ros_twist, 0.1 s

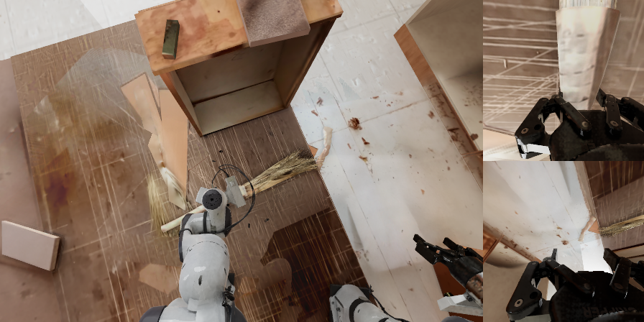R 345 -369 398, 48 -1 -88, 1 100 -1, 87. L 384 323 20, -4 -1 -100, -87 -50 4, 65. Camera 404 225 1095, 18 2 -98, 10 -100 0

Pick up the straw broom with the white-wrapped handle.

right_twist: {linear: {x: 0.000, y: 0.000, z: 0.000}, angular: {x: 0.00, y: 0.00, z: 0.00}}
right_gripper: {position: 0.087}
left_twist: {linear: {x: -0.014, y: 0.000, z: 0.007}, angular: {x: 0.01, y: 0.02, z: 0.02}}
left_gripper: {position: 0.088}
